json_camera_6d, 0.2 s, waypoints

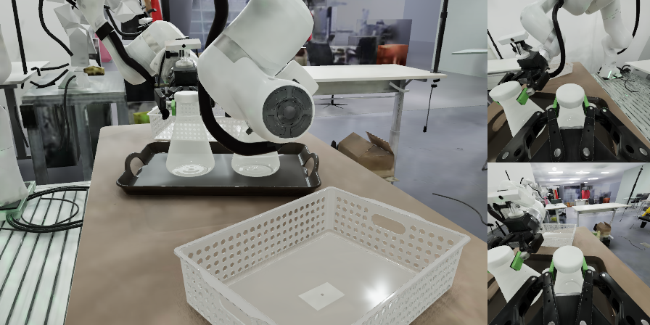R 26 -114 872, -10 -16 98, 100 -3 9, 48. L -116 -110 864, 16 49 -86, -99 5 -16, 48. Camera 327, 0 -94 -33
{"right": {"position": [0.026, -0.114, 0.872], "rotation": [-0.019, -0.986, -0.163, 0.995, -0.035, 0.092], "gripper": 0.048}, "left": {"position": [-0.116, -0.110, 0.864], "rotation": [0.031, -0.869, -0.493, -0.986, 0.054, -0.156], "gripper": 0.048}}

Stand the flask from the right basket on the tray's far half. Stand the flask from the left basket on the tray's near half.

{"right": {"position": [0.026, -0.109, 0.874], "rotation": [-0.019, -0.987, -0.158, 0.995, -0.034, 0.090], "gripper": 0.008}, "left": {"position": [-0.116, -0.107, 0.864], "rotation": [0.031, -0.870, -0.493, -0.986, 0.053, -0.155], "gripper": 0.008}}
